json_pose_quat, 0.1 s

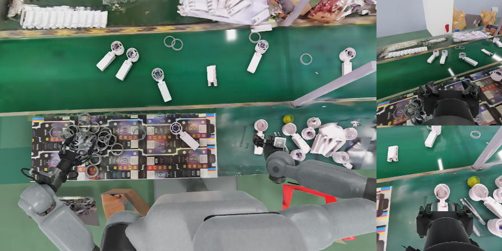R 283 -307 69, 42 -7 -90, -15 -99 0, 60. L 294 457 213, 75 -29 -59, -37 -93 -1, 89. Camera 199 36 1237, 13 0 -99, -5 -100 0
{"right": {"position": [0.283, -0.307, 0.069], "rotation": [0.018, 0.973, -0.074, 0.218], "gripper": 0.060}, "left": {"position": [0.294, 0.457, 0.213], "rotation": [0.082, 0.875, -0.169, 0.447], "gripper": 0.089}}

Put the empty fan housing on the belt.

{"right": {"position": [0.278, -0.308, 0.067], "rotation": [0.017, 0.973, -0.074, 0.217]}}
